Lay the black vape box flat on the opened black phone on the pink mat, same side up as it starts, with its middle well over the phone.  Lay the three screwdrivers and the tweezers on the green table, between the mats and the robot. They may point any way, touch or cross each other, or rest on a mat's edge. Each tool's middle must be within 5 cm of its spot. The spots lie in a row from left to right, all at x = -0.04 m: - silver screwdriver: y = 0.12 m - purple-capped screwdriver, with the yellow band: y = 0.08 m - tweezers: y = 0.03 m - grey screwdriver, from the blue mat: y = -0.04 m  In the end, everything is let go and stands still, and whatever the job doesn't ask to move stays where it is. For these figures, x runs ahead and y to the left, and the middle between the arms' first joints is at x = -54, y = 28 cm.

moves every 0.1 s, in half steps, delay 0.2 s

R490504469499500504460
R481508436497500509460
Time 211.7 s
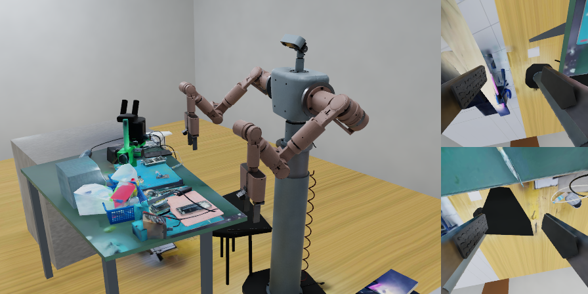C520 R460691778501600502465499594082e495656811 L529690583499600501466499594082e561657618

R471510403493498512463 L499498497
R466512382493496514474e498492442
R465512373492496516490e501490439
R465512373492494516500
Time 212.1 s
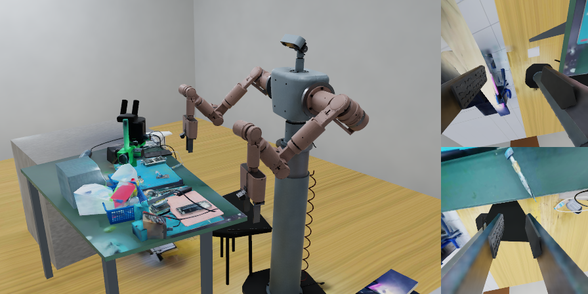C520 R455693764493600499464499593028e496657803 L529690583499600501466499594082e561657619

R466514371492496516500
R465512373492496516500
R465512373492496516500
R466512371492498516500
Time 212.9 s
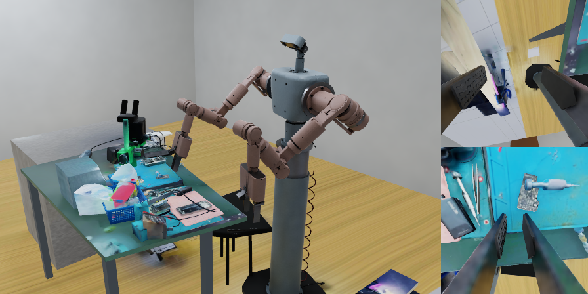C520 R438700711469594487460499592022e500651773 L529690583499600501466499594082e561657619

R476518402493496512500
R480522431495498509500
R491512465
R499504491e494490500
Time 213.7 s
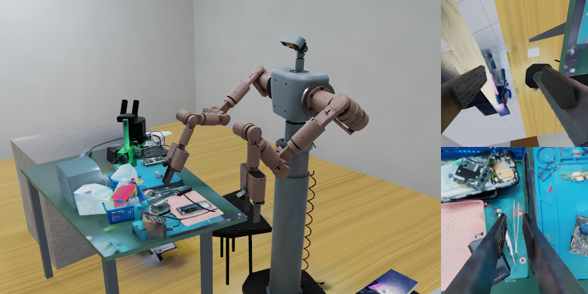C520 R431705685459589481458500591022e503643759 L529690583499600501466499594082e561657619

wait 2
R497518503
R495536507
R489542500
R485544495
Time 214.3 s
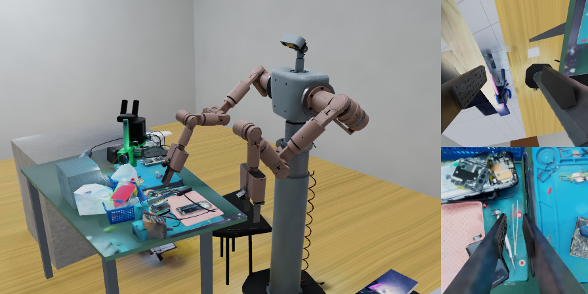C520 R430706685458589480458500591022e503643759 L529690583499600501466499594082e561657619

R485530495
R491520495e490478492
R496510499500502500478e490484499
R497502501502500501478
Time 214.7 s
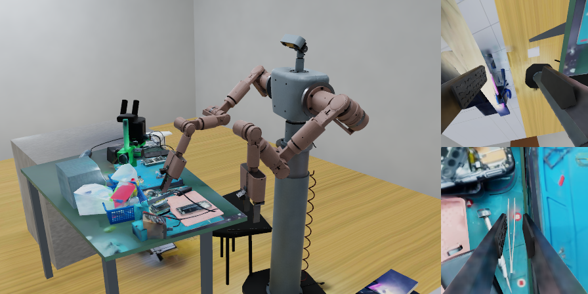C520 R428715685459589481458500591022e503642758 L529690583499600501466499594082e561657619

R498500499500500500494
R500500500500500500495
R500484500500500500495
R500472500
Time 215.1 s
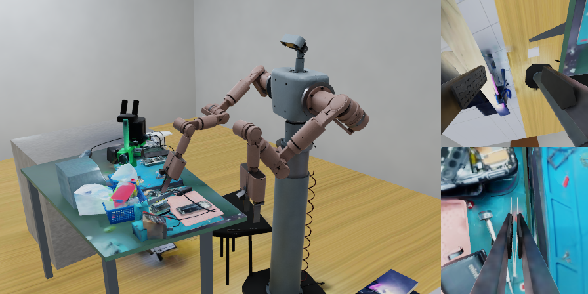C520 R428715684458589481459500591005e502640758 L529690583499600501466499594082e561657619

R501458504
R502448507
R503454510
R505464510e484496520
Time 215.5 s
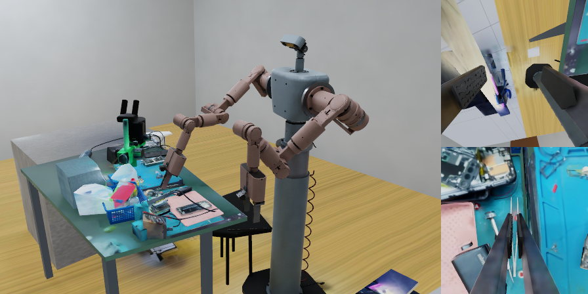C520 R428709685459589481458500591005e501640759 L529690583499600501466499594082e561657619

R504482508e486496514
R498496506
hold
hold
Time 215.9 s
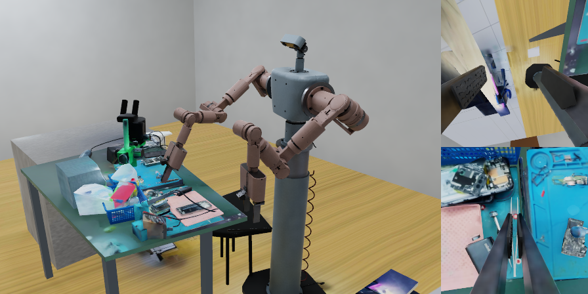C520 R429703686458589481459500591005e499640762 L529690583499600501466499594082e561657619

hold
R513500522500488500495
R525500543500476500495
R538504571500464500495
R548508592501454498495
R554508609501448498495
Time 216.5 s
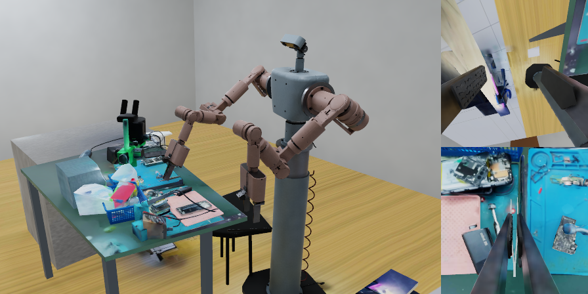C520 R433701692461589475447500585005e497646772 L529690583499600501466499594082e561657619

R556506616502446501495
R556516616502446501495
R556524611501446498496
R537546579501462498496
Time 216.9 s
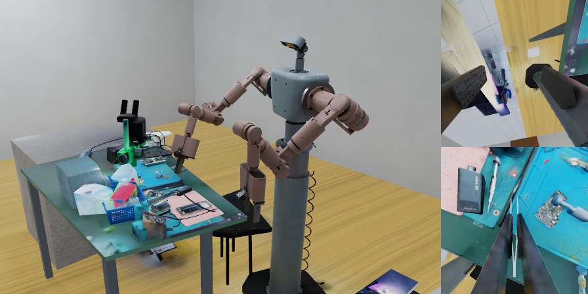C520 R445702712474589462417499555005e496655800 L529690583499600501466499594082e561657619

R518566549501476498496
R510556520501488498496
R504542508
R502520501500500500518
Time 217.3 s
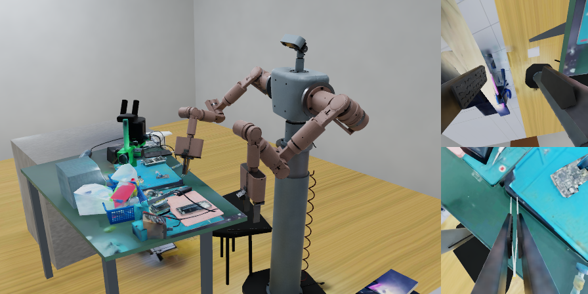C520 R452712726485589457405500531005e498657819 L529690583499600501466499594082e561657619

R502504501500500500518
R500500500500500500508
hold
hold
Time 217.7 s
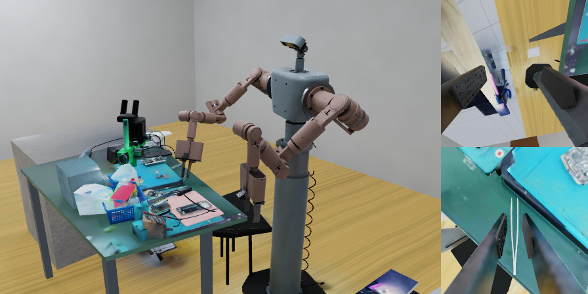C520 R452715727486589457405500531022e499658820 L529690583499600501466499594082e561657619

hold
R498474506502498501500
R497448509504496501500
R463440504520478509511
R429442498536462517511
R408446484539460521500
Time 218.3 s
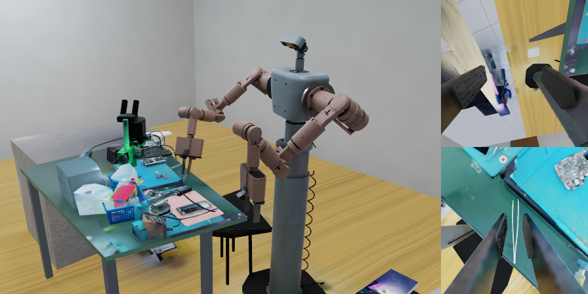C520 R451710728487591461404497526026e496654818 L529690583499600501466499594082e561657619

R404454476539458521500
R405462474540458519500
R404466476540460519500
R427480478531468515500
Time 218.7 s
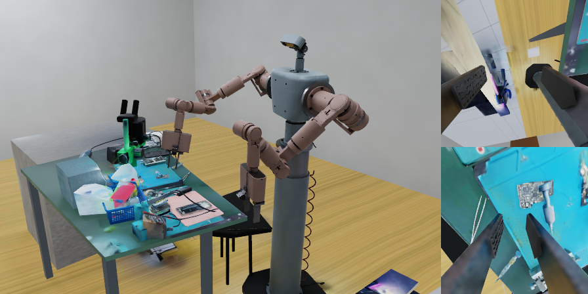C520 R433701727482597484402481491033e484637798 L529690583499600501466499594082e561657619

R449494482523474513500
R474498489512488507500
R496498494
hold
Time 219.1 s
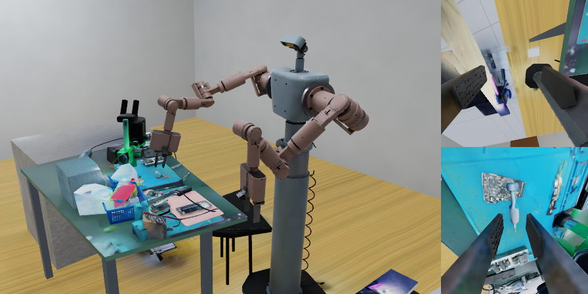C520 R419699724474597500409476465033e482623780 L529690583499600501466499594082e561657619

hold
hold
R497516501500492500500
R495532502500486500500
R493540502500494500500
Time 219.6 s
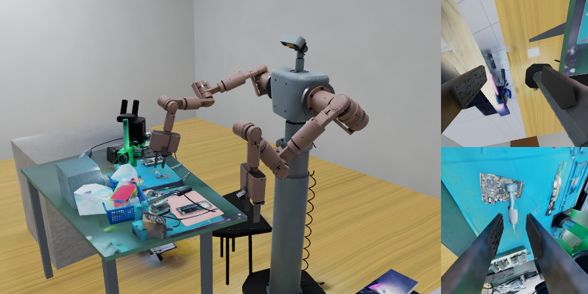C520 R418699723473596500410475464033e482622778 L529690583499600501466499594082e561657619

R490542503
R494534500
R496524499
R498512499500500500467
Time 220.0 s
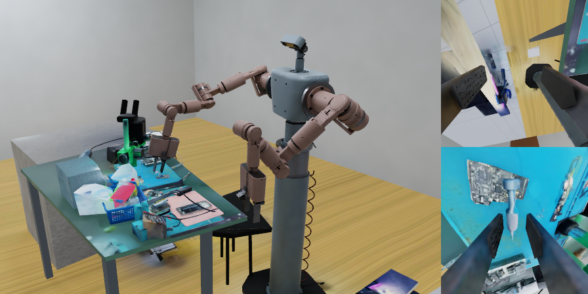C520 R416706724473596499412475460033e483625778 L529690583499600501466499594082e561657619

R500504500500500500467
R501500498500498500485
R501498498500500500485
R500486500500500500485
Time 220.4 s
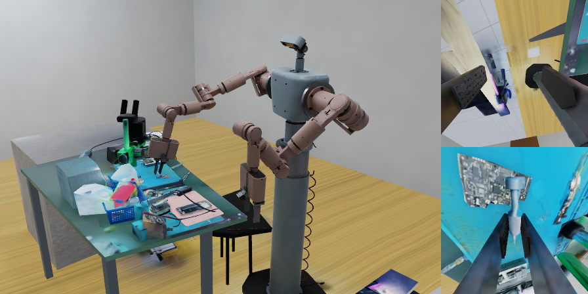C520 R415709724473596499412475460016e484625777 L529690583499600501466499594082e561657619

R502474501
R503470503
R504472506
R503486503
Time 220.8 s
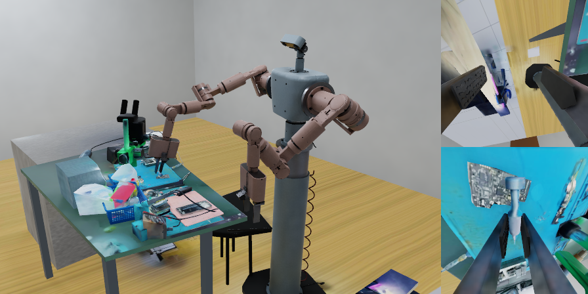C520 R417706724474596499412476459016e483625778 L529690583499600501466499594082e561657619

R501496503
hold
hold
hold
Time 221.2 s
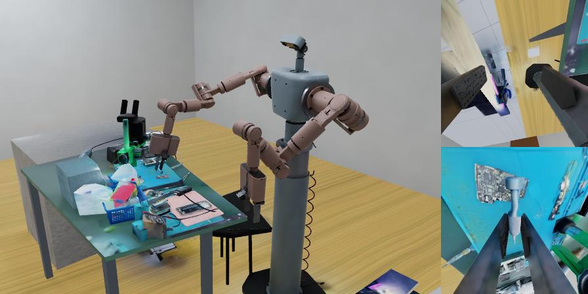C520 R417703724473596499412475459016e483624780 L529690583499600501466499594082e561657619

hold
R522500514502516494490
R544500531503530491490
R568500548505544485490
R587502561507558479490
R595508566508562477490
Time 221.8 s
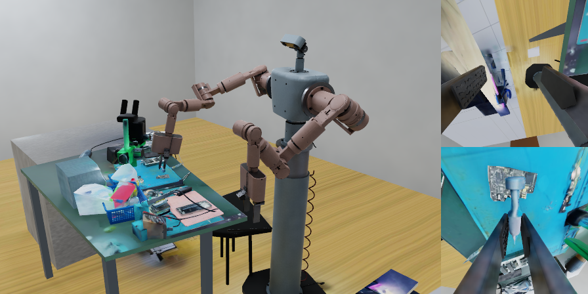C520 R423702729478598505405480475016e483625781 L529690583499600501466499594082e561657619

R599514567508564477490
R572540549506548483490
R544564531505534487490
R522558514503518492490
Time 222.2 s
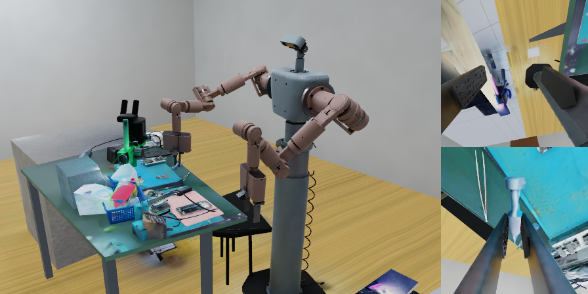C520 R443705742499599515402495520016e483631785 L529690583499600501466499594082e561657619

R507542505
R502520501498500499518
R503504499498500499518
R501500498500500500508
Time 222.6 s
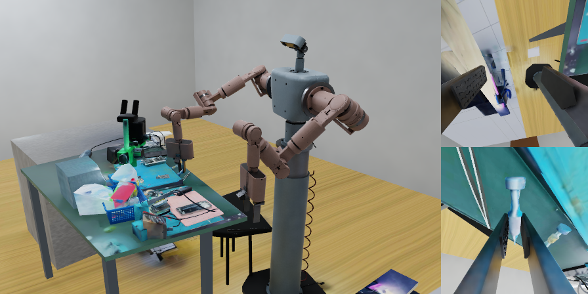C520 R447715745505598517405500531020e485636786 L529690583499600501466499594082e561657619

hold
hold
hold
hold
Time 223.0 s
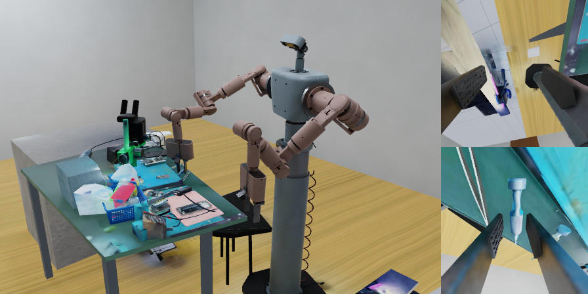C520 R447715745505599516405500531033e485636787 L529690583499600501466499594082e561657619

R498476499
R498450499497502501500
R482444532485516507493
R469450569474528514493
R462474595471530515500
R463494602471530515500
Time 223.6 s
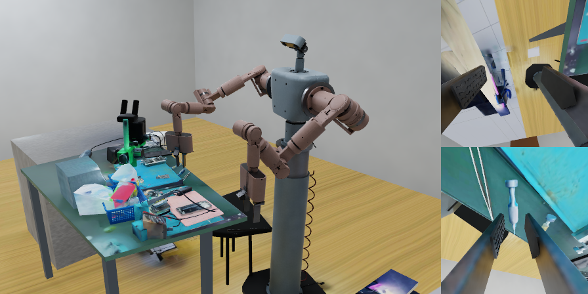C520 R445706748502600508408499539028e484636796 L529690583499600501466499594082e561657619

R473508582478524513500
R483518558484518509500
R492512527492510504500
R499506510
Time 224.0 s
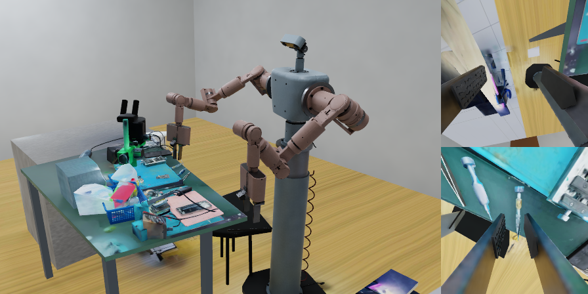C520 R438704764492599489417499556027e488642823 L529690583499600501466499594082e561657619

hold
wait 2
R497516497
R494532492498498499500
R494540492
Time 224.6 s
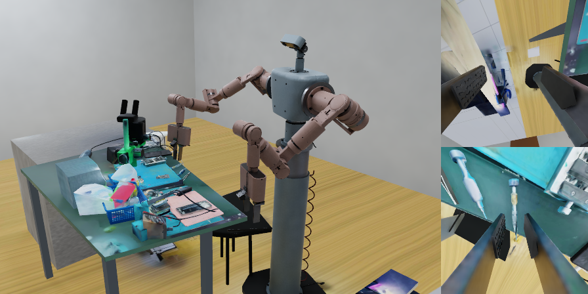C520 R438706767490599488419499558027e490644827 L529690583499600501466499594082e561657619

R498546493
R499536496
R499526497
R501514498500500500473
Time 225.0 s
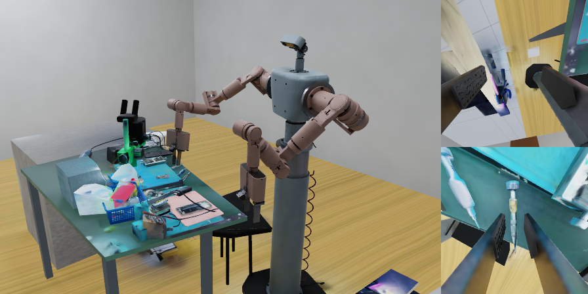C520 R436713765490599487418500558027e491647825 L529690583499600501466499594082e561657619

R503504499500500500473
R500500500500500500493
R500500500500500500493
R500482500500500500493
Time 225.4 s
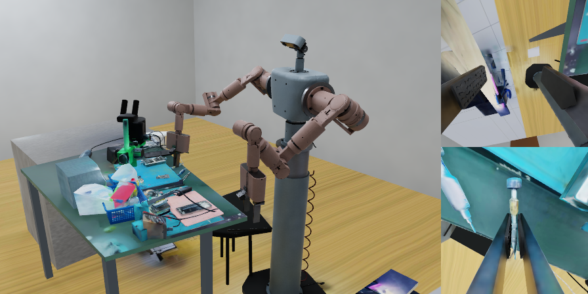C520 R436716765490599487418500558008e491648825 L529690583499600501466499594082e561657619

R500466500
R504462495
R503464491
R501478492
R499494496
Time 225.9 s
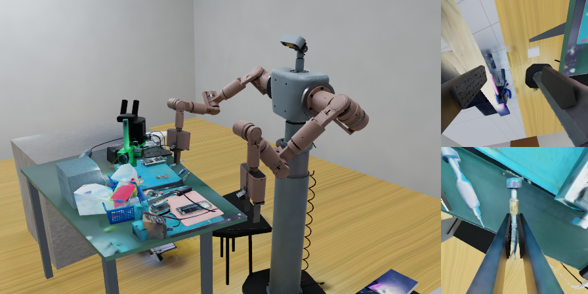C520 R437711764491599487418500557008e490646825 L529690583499600501466499594082e561657619

R500500500
hold
R512498479500496500493
R524500456500490500493
R536500428500486500493
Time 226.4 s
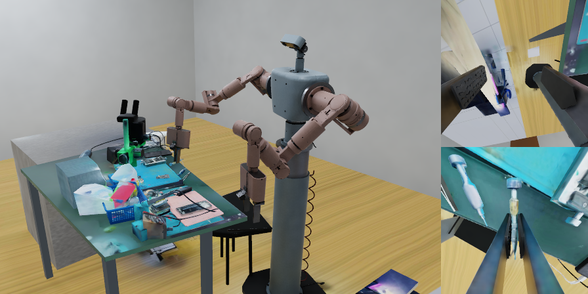C520 R438709763491599487418500557008e490645823 L529690583499600501466499594082e561657619

R546500413502482501493
R554500396500478500493
R557498389500478500493
R558500385500478500493
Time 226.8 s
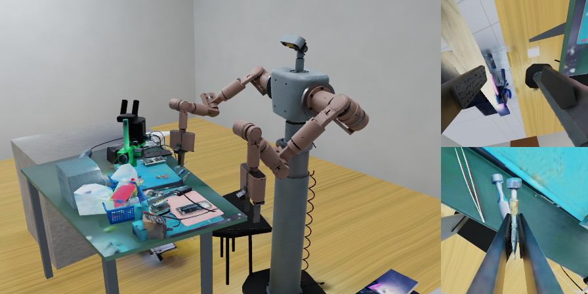C520 R446709748492599486412500548008e489647814 L529690583499600501466499594082e561657619

R557502389500480500493
R547516411500484500493
R538528431500488500493
R522532463
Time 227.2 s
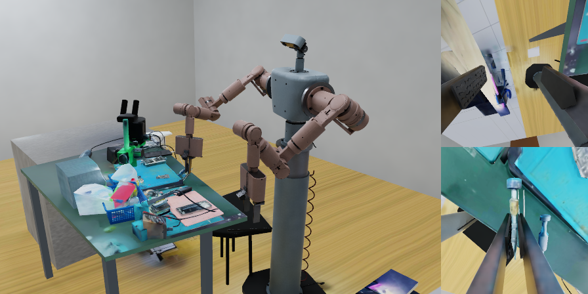C520 R457710726494599486406499535008e490648798 L529690583499600501466499594082e561657619

R508532490
R500520500500500500515
R500506500500500500515
R500500500500500500506
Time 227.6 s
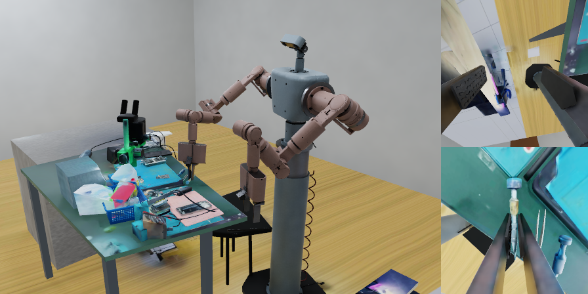C520 R461715719495599485405499531012e493650792 L529690583499600501466499594082e561657619

hold
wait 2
R499470497498502499500
R496442494497506501500
R468442452490520505500
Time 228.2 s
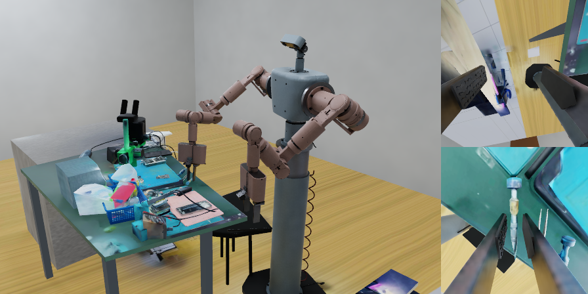C520 R461715719495599486405500531022e493650792 L529690583499600501466499594082e561657619

R443456416483532507500
R437472397480534508500
R437482392480536508500
R439488393481534506500
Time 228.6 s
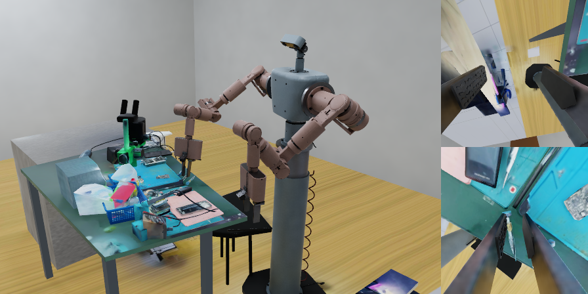C520 R453706708488597479412500547022e492646785 L529690583499600501466499594082e561657619

R439490393481534506500
R455500418485528505500
R470508440490518505500
R486508469495510502500
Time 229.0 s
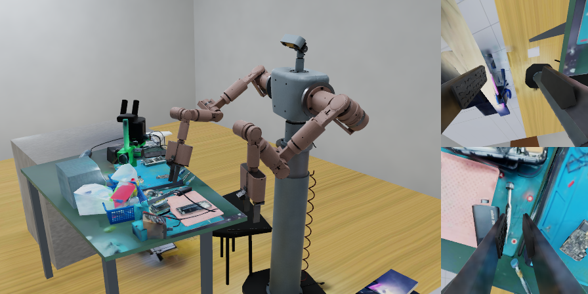C520 R439704687477593470427504569022e494641770 L529690583499600501466499594082e561657619

R501504492
hold
hold
hold
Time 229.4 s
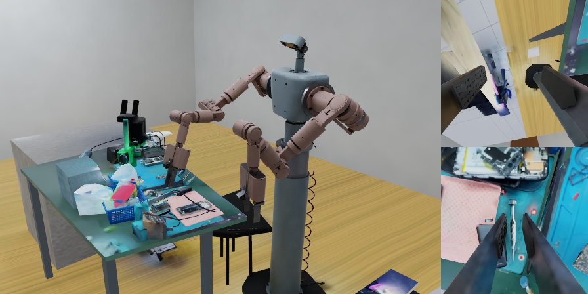C520 R436705681473591469432505573022e496639765 L529690583499600501466499594082e561657619

hold
R496514494
R491530490500498500500
R490536486
R490540486
R494528487
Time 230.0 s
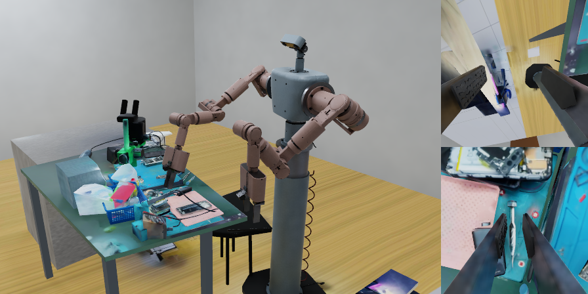C520 R435709680473591469432505573022e497638764 L529690583499600501466499594082e561657619

R496520492
R498510495500500500478
R501502498500500500478
R500498500499500502492
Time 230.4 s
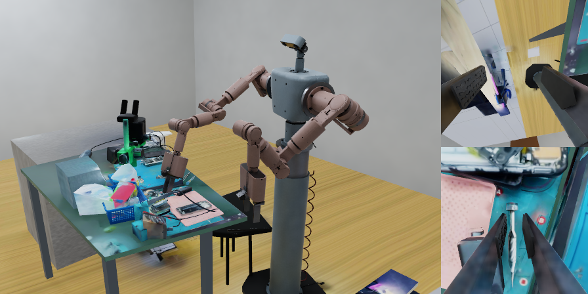C520 R433715678473591469432505573015e498636760 L529690583499600501466499594082e561657619

R499500502500500500492
R500486500500500500492
R500472500
R501458503
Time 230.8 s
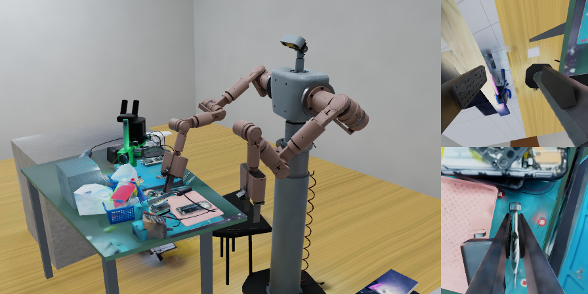C520 R434714678473591469432505573008e497636760 L529690583499600501466499594082e561657619

R504448506
R508454507
R510466508
R506484506e489496513
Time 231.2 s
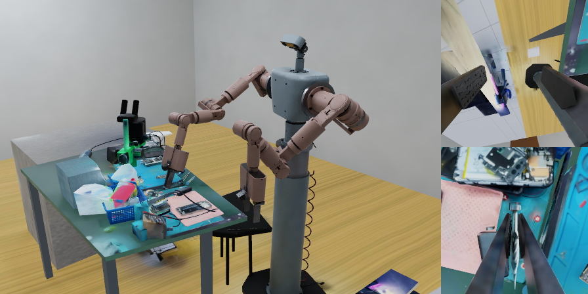C520 R435705678473591468432505573008e496636762 L529690583499600501466499594082e561657619

R501496503e491494507
hold
hold
hold
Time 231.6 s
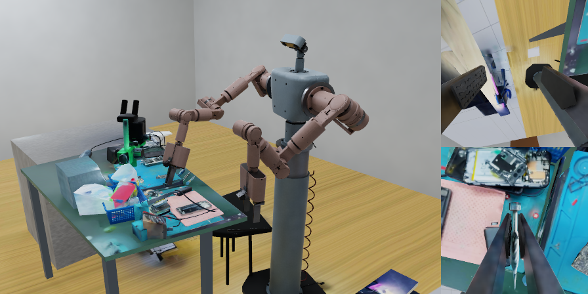C520 R436702679473591468432505573008e495636765 L529690583499600501466499594082e561657619

hold
R522500514500488500492
R542500530502478501492
R565504551503470503492
R583506564503462503492
R595516572503458503492
